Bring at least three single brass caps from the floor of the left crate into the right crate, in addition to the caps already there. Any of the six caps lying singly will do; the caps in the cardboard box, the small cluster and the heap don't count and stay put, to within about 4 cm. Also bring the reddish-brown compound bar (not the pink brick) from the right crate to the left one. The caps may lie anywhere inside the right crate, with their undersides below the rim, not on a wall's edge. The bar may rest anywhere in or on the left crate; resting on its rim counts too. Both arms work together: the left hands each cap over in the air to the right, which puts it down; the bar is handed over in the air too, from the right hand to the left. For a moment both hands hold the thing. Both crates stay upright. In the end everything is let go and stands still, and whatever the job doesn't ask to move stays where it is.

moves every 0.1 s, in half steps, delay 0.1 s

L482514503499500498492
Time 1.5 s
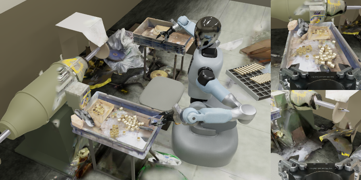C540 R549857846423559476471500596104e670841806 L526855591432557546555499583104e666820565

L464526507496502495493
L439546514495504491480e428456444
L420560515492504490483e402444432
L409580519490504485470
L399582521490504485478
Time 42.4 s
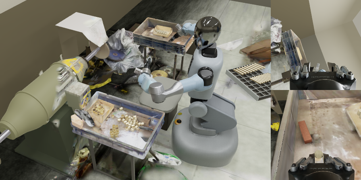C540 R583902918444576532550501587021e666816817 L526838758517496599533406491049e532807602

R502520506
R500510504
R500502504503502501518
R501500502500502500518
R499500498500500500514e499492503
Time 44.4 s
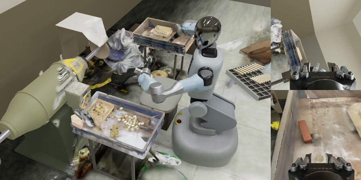C540 R581900918443576531548500588038e663814818 L526838758517496599533406491049e532807602

R463492503505486502500
R481508507504488499500
R475506507504488500500
R455502504505484502500e468566499
R443502502505484507500
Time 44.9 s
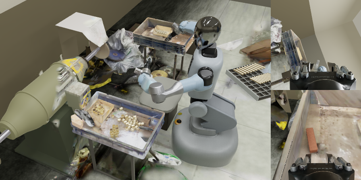C540 R573898918440575527536496593038e656811821 L526838758517496599533406491049e532807602

R453498505501490508500
R472498506501494504500
R488498507
R496500500
hold
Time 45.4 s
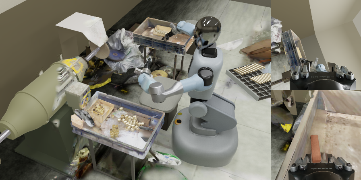C540 R565898919436573523527494596038e647822820 L526838758517496599533406491049e532807602

hold
hold
hold
R488506502498500501505
R478510504498500501505
R475526503499502503505
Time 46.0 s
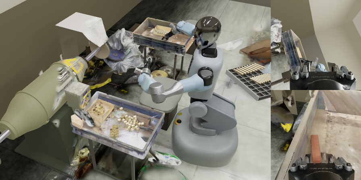C540 R564899919436573523527494596039e646823820 L526838758517496599533406491049e532807602

R484536502
R494538500
R498530501
R503520501
R502516499
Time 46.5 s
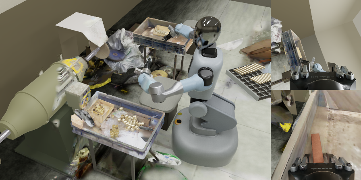C540 R560906920435573523528495596044e638828820 L526838758517496599533406491049e532807602

R502510499500500500470
R501506497500500500470
R501504497499500498479
R499504498499500498487
R499504498500500500487
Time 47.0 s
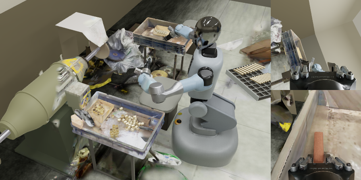C540 R560907920435573523528494596028e637829819 L526838758517496599533406491049e532807602

R501504497500500500487
hold
hold
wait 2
R506480500496500501490
R513458500494500502490
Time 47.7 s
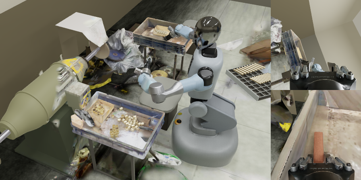C540 R560907919435573522528495596028e639828820 L526838758517496599533406491049e532807602

R522420507494500507490
R524392508493500511490
R530372506492502512490
R532366499490502512490
R525364482484502515490
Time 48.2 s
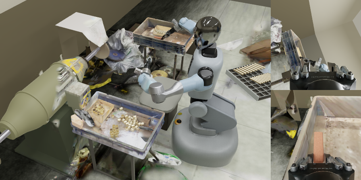C540 R567885919431570517529506596028e647817821 L526838758517496599533406491049e532807602

R522374462480500516490e533404503
R515396439474494516490
R510456447488502507490e570592471
R508468437489510506490e608670453
R487462385478510521490e653696436
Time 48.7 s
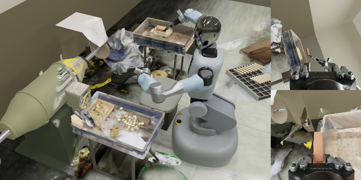C540 R570861910422563504526525593028e652795822 L526838758517496599533406491049e532807602

R486456343465510532490e687690423
R484474309455510538490e699704410
R472490280448510543490e696722402
R454500254443506547490e681736395
R435506232440504550490e659740389
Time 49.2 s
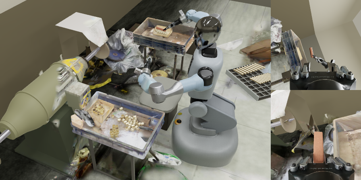C540 R569851894416555503528538588028e674793813 L526838758517496599533406491049e532807602

R410504211438500556490e629726389
R391498201439494555490e597690395
R393482222448490549490e564630414
R425466295467490536490
R460472359474500527490
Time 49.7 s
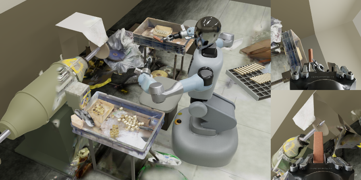C540 R555851843403523490511576564028e698823793 L526838758517496599533406491049e532807602

R467482363471502524490e530510461
R464480360471500526490e522506468
R466484359472500523490
R467482363471502524490
R467476361471502526490
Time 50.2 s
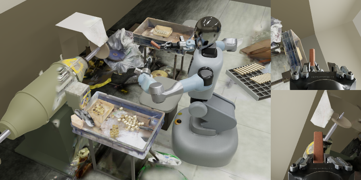C540 R546847809401499490495590543028e703829783 L526838758517496599533406491049e532807602

R467478361469502525490
R467478363469500525490
R470478375472500523490
R472478387474502523490e473584457
R476480409477502519490e474576454
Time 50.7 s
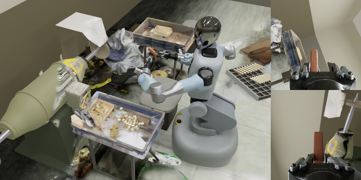C540 R539844776403477495476595520028e701844775 L526838758517496599533406491049e532807602

R481482426480502516490
R487486454487502511490
R491490471492500507490
R496492491
R500496500
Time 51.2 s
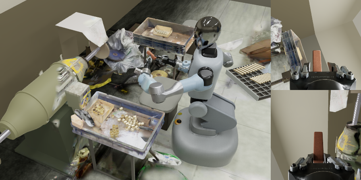C540 R535842762405467498467594510028e696856768 L526838758517496599533406491049e532807602

R500496504
R500496504
R500496506
R500496506
R500496504
R500498504
R501498502
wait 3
L502500516496500501500
L504500533494500502500
L507492553494502502500
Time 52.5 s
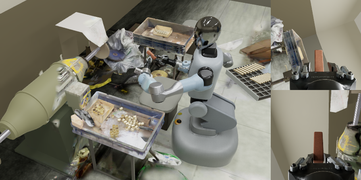C540 R535841762406467499467594509028e696856767 L527839760517498599534406493049e532807603

L503494565493500503500
L504494556
L504494544e492522531
L499500526e497526516
L503500518
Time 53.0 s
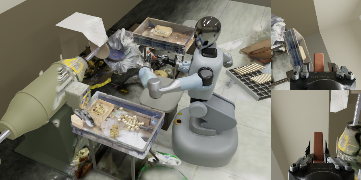C540 R535841762406467499467594509028e696856767 L528838772517502599535406496049e529807613

L499500509500500500467
L498498505501500502467
L496500501500500500476
L499498503500500500488
L498498501500500500489
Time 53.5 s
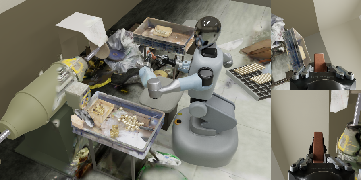C540 R535841762406467499467594509028e696856767 L528838774517502599535406496028e529809614

L498500501500500500489
L500500500
L500500500
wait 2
R500500500500500500525
R500500500500500500525
R500500500500500500519
R500500500500500500506
hold
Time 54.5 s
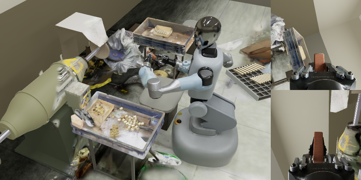C540 R535841762406467499467594509051e696856767 L528838774517502598535406496028e529809613

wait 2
R505502507 L496498478
R511504511 L492498456
R520510520 L485500420499498503490
R525514527 L486500401
R528516530 L476508381490496508490
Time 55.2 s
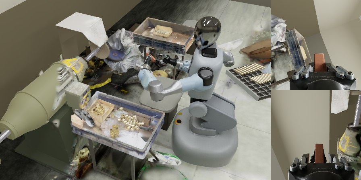C540 R538841765406466499466594509052e699854767 L525839762516503599536407497028e532807604

R528516530 L471516372484492515490
R523514526 L468516369481490518490e566470387
R519512523 L470520370477490519490
R514508514 L468518371478490521490
R508508510 L466518372478490521490
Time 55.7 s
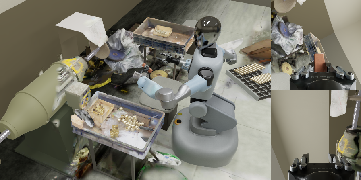C540 R544844771406466499466594509052e703848767 L516844729506521598548414515028e547800577

R504504505 L466522370477488519490
R501504502 L464520370479488519490
L464520370479488519490
L464520370477488519490
L464520370478488521490
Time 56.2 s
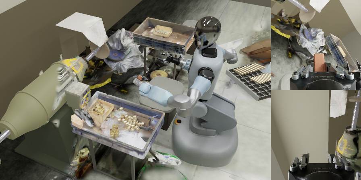C540 R545844772406466499466594510052e704847767 L507850695491540591560429537028e569797559

L462518371478488521490
L464520370479488519490
L462518371479488519490
L459518368477488519490
L457516369478488521490
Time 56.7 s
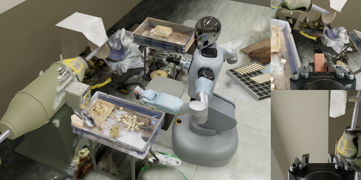C540 R545844772406467499467594510052e704847767 L497857661473555579566451557028e590801549

L457516369480488520490
L459518368480488520490
L459520368478486521490
L459520368477486519490
L462532371478488517490
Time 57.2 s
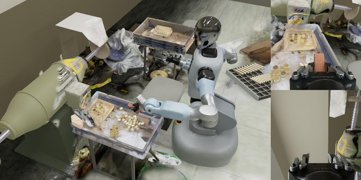C540 R545844772406467499467594509052e704847767 L488862630456562564567475570028e604805547

L462544371478486515490
L470576387477486507490
L475600407477486500490
L490628446479488491490
L500640478483490483490
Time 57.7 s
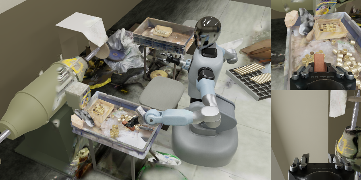C540 R545844772406467499467594509052e704847767 L478879600442570543559499581028e607805546

L507630497489494483490
L505612496491494486490
L506578493493496492490
L506548498
L502526495
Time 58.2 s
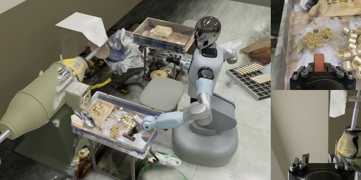C540 R545844772406467499467594509052e704847767 L478904599448578534555500584028e594803548

L502520495
L501510497
L501506497
hold
hold
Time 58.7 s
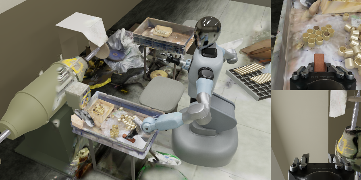C540 R545844772406467499467594509052e704847767 L479908598448578534554500584028e592803549

L500502500499500498517
L500502500499500498517
L500502500500500500513
hold
hold
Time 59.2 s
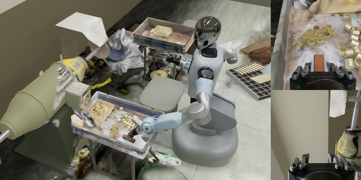C540 R545844772406467499467594509052e704847767 L478908598448578534555500584043e592803549

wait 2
L507484495
L512468491
L514440492
L517422494504502505500
L513412495506500511500
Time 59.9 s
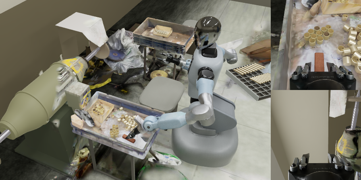C540 R545844772406467499467594509052e704847767 L482901596449579534554500584043e599803547

L512412493508500514500
L509422501509502514500
L506438500508500510500
L503458501505500507500
L501470502502502506500
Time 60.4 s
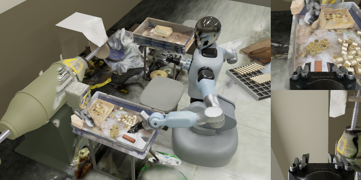C540 R545844772406467499467594509052e704847767 L485884594442572538554499584043e614806546

L501484504
L501492502
L501498504
L499498503
L499496503
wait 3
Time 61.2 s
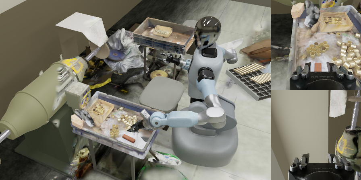C540 R545844772406467499467594509052e704847767 L485881594441571539554500584043e616807546

hold
hold
hold
hold
hold
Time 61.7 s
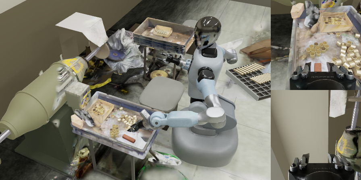C540 R545844772406467499467594509052e704847767 L485880594441570539555500584043e616807546

hold
hold
hold
hold
hold
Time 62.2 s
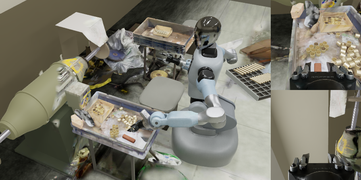C540 R545844772406467499467594509052e704847767 L485880594441570539555500584043e616807546

hold
hold
hold
hold
hold
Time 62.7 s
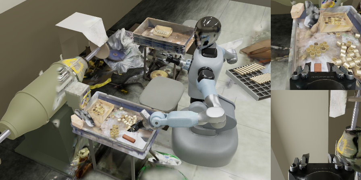C540 R545844772406467499467594509052e704847767 L485880594441570539555500584043e616807546

done
